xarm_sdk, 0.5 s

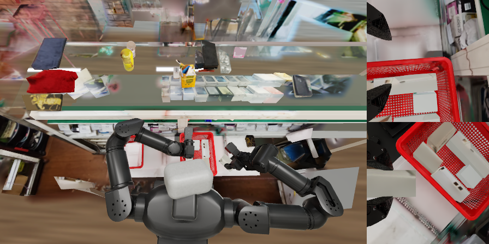R 265 -275 172, 16 19 -97, 76 -66 0, 46. L 330 29 160, 23 16 -96, 0 -99 -16, 79. Camera 51 7 1280, 40 2 -92, 6 -100 0
right.set_servo_cartesian([265.0, -275.2, 171.9, -179.7, -14.5, 49.0])
right.set_gripper_position(419)
left.set_servo_cartesian([330.1, 28.8, 159.9, -170.3, -13.3, -2.1])
left.set_gripper_position(726)

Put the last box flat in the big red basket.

right.set_servo_cartesian([287.8, -200.0, 178.1, -180.0, -14.9, 35.8])
right.set_gripper_position(0)
left.set_servo_cartesian([315.0, 87.6, 164.0, -173.3, -17.6, -4.9])
left.set_gripper_position(729)
